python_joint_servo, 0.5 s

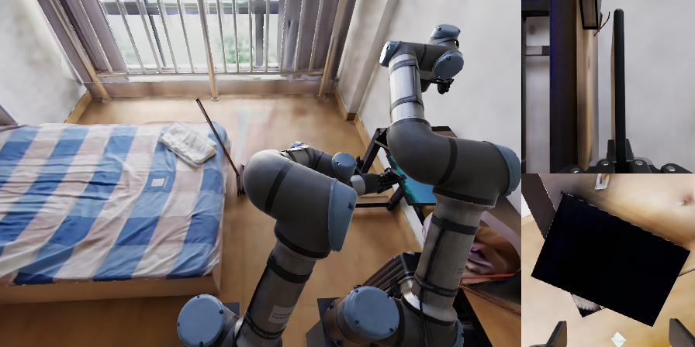R joints -106 -131 -40 -98 90 97, 702 -552 136, 0 0 -100, -92 39 0, 88. L joints -124 -126 -90 -145 -43 90, 435 -481 43, 15 -99 0, 0 -1 100, 9. Camera -117 76 769, 63 -4 -77, -5 -100 1
right.servo_j([-1.851, -2.290, -0.700, -1.718, 1.574, 1.688])
right.gripper.move(0.088)
left.servo_j([-2.160, -2.191, -1.577, -2.525, -0.746, 1.574])
left.gripper.move(0.009)

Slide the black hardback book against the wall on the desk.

left.servo_j([-2.140, -2.196, -1.628, -2.386, -0.764, 1.485])
left.gripper.move(0.000)
